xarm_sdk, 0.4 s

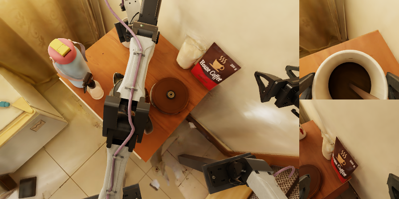R 274 -277 305, 84 0 -54, -1 -100 -1, 90. L 617 34 103, 69 14 -71, 20 -98 1, 81. Camera 183 127 710, 21 -16 -97, -23 -97 11
right.set_servo_cartesian([274.0, -277.2, 305.3, -178.5, -57.0, -2.0])
right.set_gripper_position(850)
left.set_servo_cartesian([616.5, 33.5, 102.6, 179.5, -45.0, 11.7])
left.set_gripper_position(771)

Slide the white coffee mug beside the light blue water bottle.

right.set_servo_cartesian([274.0, -277.2, 305.4, -178.5, -57.0, -2.0])
left.set_servo_cartesian([611.2, 40.1, 109.8, 180.9, -44.3, 11.2])
left.set_gripper_position(377)
